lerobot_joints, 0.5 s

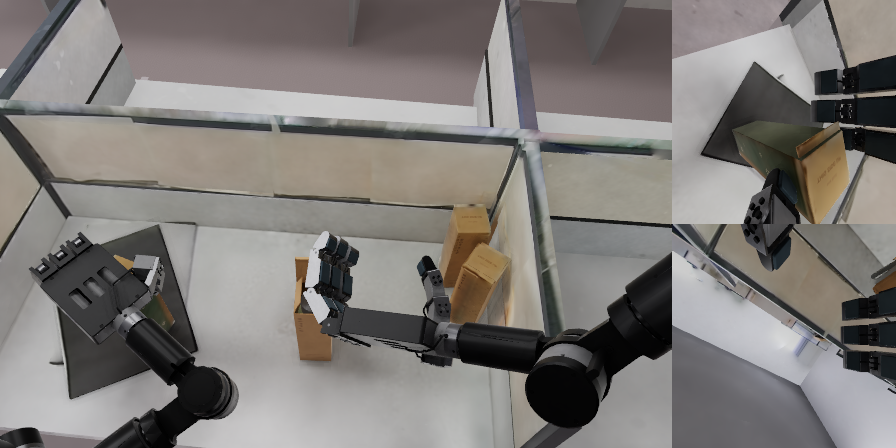R joints 29 87 -57 -124 -13 43 30, 432 -115 356, 97 -16 20, -12 -98 -17, 92, tips -112 -50 140, -143 -153 137, -119 -174 136, -93 -193 128. L joints -92 -86 -60 93 -81 103 -78, 419 355 220, 14 7 -99, -7 100 6, 43, tips -108 59 136, -121 127 130, -82 129 131, -60 149 124. Camera 1 -61 1032, 59 5 -81, 9 -100 0
{"right_j1.pos": 28.8, "right_j2.pos": 87.0, "right_j3.pos": -57.1, "right_j4.pos": -124.4, "right_j5.pos": -12.5, "right_j6.pos": 43.1, "right_j7.pos": 30.2, "right_grip.pos": 81, "right_thumb_x.pos": -111.8, "right_thumb_y.pos": -49.9, "right_thumb_z.pos": 140.3, "right_index_x.pos": -143.5, "right_index_y.pos": -153.4, "right_index_z.pos": 136.7, "right_middle_x.pos": -118.6, "right_middle_y.pos": -174.2, "right_middle_z.pos": 136.0, "right_ring_x.pos": -93.1, "right_ring_y.pos": -193.1, "right_ring_z.pos": 128.1, "left_j1.pos": -92.1, "left_j2.pos": -85.5, "left_j3.pos": -60.2, "left_j4.pos": 92.9, "left_j5.pos": -80.8, "left_j6.pos": 103.1, "left_j7.pos": -77.5, "left_grip.pos": 38, "left_thumb_x.pos": -108.4, "left_thumb_y.pos": 59.1, "left_thumb_z.pos": 135.6, "left_index_x.pos": -120.9, "left_index_y.pos": 127.0, "left_index_z.pos": 130.2, "left_middle_x.pos": -82.5, "left_middle_y.pos": 129.0, "left_middle_z.pos": 131.4, "left_ring_x.pos": -60.0, "left_ring_y.pos": 148.6, "left_ring_z.pos": 124.0}

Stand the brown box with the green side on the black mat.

{"right_j1.pos": 28.8, "right_j2.pos": 87.0, "right_j3.pos": -57.1, "right_j4.pos": -124.4, "right_j5.pos": -12.5, "right_j6.pos": 43.1, "right_j7.pos": 30.2, "right_grip.pos": 80, "right_thumb_x.pos": -112.0, "right_thumb_y.pos": -49.9, "right_thumb_z.pos": 140.3, "right_index_x.pos": -143.1, "right_index_y.pos": -152.9, "right_index_z.pos": 136.9, "right_middle_x.pos": -118.4, "right_middle_y.pos": -174.1, "right_middle_z.pos": 136.1, "right_ring_x.pos": -92.7, "right_ring_y.pos": -192.6, "right_ring_z.pos": 128.2, "left_j1.pos": -91.5, "left_j2.pos": -85.6, "left_j3.pos": -60.6, "left_j4.pos": 88.8, "left_j5.pos": -81.6, "left_j6.pos": 103.2, "left_j7.pos": -82.2, "left_grip.pos": 37, "left_thumb_x.pos": -108.5, "left_thumb_y.pos": 58.8, "left_thumb_z.pos": 135.8, "left_index_x.pos": -121.2, "left_index_y.pos": 127.4, "left_index_z.pos": 130.2, "left_middle_x.pos": -82.4, "left_middle_y.pos": 128.9, "left_middle_z.pos": 131.4, "left_ring_x.pos": -59.7, "left_ring_y.pos": 148.1, "left_ring_z.pos": 124.0}
